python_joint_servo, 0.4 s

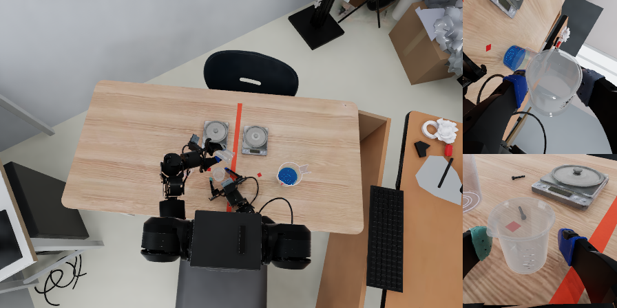R joints 11 3 -53 34 17 -6 44, 259 44 33, 81 55 -20, 56 -83 -1, 61. L joints -10 -4 -6 87 -77 29 72, 310 33 171, 37 -85 -38, 46 -19 87, 44. Camera -7 -4 1182, 30 0 -96, 5 -100 1
right.servo_j([0.186, 0.054, -0.919, 0.597, 0.297, -0.112, 0.762])
right.gripper.move(0.061)
left.servo_j([-0.177, -0.073, -0.112, 1.519, -1.335, 0.508, 1.254])
left.gripper.move(0.044)

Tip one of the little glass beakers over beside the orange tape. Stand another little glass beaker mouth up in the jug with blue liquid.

right.servo_j([0.156, 0.097, -0.925, 0.702, 0.295, -0.134, 0.707])
right.gripper.move(0.067)
left.servo_j([-0.171, -0.070, -0.118, 1.524, -1.335, 0.506, 1.245])
left.gripper.move(0.028)
